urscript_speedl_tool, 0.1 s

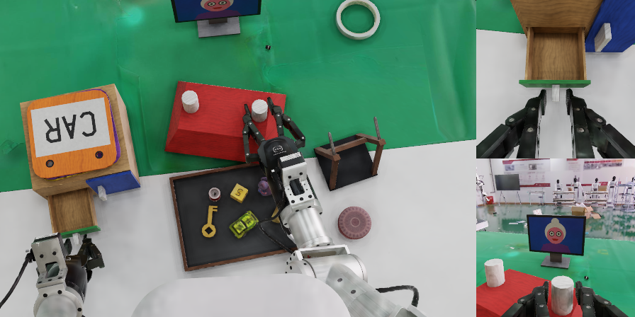R 40 1219 421, -29 32 90, 95 2 30, 40. L -304 1253 162, -11 85 52, 98 0 22, 27. Camera 1314, 0 97 26, 100 0 0

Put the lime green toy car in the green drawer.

speedl(in_tool([0.004, -0.002, 0.000, 0.04, -0.03, -0.04]), a=5) # right
rq_move(255) # right
speedl(in_tool([0.000, 0.000, 0.000, 0.00, 0.00, 0.00]), a=5) # left
rq_move(196) # left
